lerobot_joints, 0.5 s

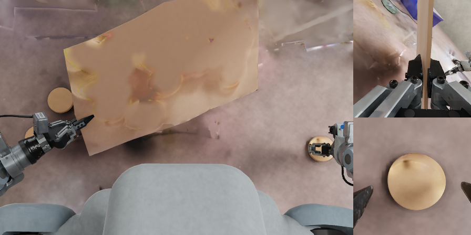R joints -80 21 -4 89 78 -24 12, 243 -468 47, 22 0 -98, -1 -100 0, 101. L joints 67 -8 33 -95 -97 -30 52, 290 231 305, 54 -82 -17, -56 -50 66, 4. Camera 71 5 1438, 19 0 -98, 0 -100 0
{"right_j1.pos": -80.5, "right_j2.pos": 20.9, "right_j3.pos": -4.5, "right_j4.pos": 89.1, "right_j5.pos": 78.0, "right_j6.pos": -24.5, "right_j7.pos": 12.0, "right_grip.pos": 100, "left_j1.pos": 67.5, "left_j2.pos": -8.4, "left_j3.pos": 33.1, "left_j4.pos": -95.3, "left_j5.pos": -97.2, "left_j6.pos": -30.0, "left_j7.pos": 52.2, "left_grip.pos": 4}

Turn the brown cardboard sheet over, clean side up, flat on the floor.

{"right_j1.pos": -78.6, "right_j2.pos": 20.1, "right_j3.pos": -7.3, "right_j4.pos": 89.0, "right_j5.pos": 79.1, "right_j6.pos": -23.5, "right_j7.pos": 11.9, "right_grip.pos": 100, "left_j1.pos": 87.5, "left_j2.pos": -6.6, "left_j3.pos": 10.2, "left_j4.pos": -102.7, "left_j5.pos": -65.8, "left_j6.pos": -46.6, "left_j7.pos": 27.6, "left_grip.pos": 0}
